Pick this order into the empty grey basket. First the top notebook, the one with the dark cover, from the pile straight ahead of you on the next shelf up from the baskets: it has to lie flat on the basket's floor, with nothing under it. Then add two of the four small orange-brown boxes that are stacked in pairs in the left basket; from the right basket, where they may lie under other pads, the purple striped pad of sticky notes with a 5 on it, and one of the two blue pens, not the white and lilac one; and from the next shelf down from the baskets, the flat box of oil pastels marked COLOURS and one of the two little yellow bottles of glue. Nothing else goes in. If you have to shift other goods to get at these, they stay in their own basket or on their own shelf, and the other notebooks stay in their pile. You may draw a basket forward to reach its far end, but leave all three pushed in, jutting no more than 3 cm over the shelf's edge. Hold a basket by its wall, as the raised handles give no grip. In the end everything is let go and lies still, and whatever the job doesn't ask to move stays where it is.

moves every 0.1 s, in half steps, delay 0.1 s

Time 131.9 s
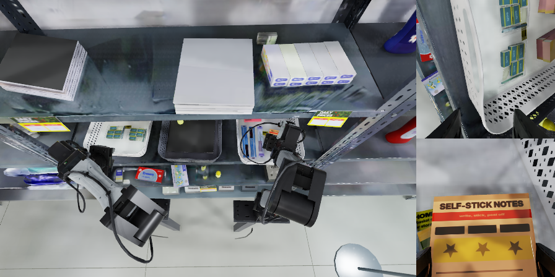C563 R573710355517574565597500474079 L405687328502580559514441579041

L475498515504494496500
L483490511506496500500
L483484513508496504500
L483484515508496504500
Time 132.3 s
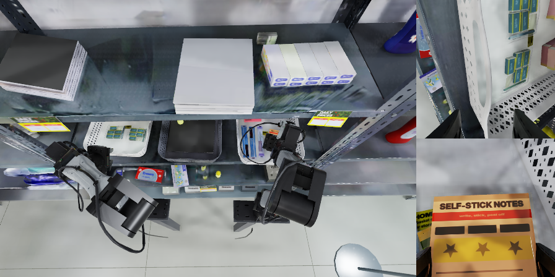C563 R573710355517574565597500474079 L401691330505581559508441580041

L485490515506496502500
L485492515504496500500
L485492513504494500500
L487490513506496502500
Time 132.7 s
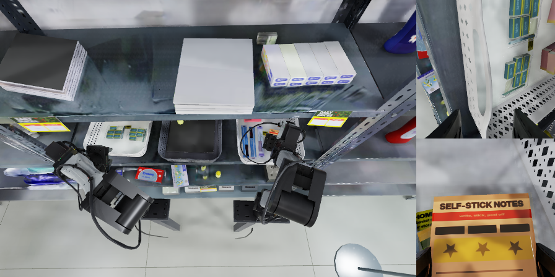C563 R573710355517574565597500474079 L400692331507581558506441581041

L489484513506496504500
L490482508506498506500
L492482508506498506500
L492480508506498506500
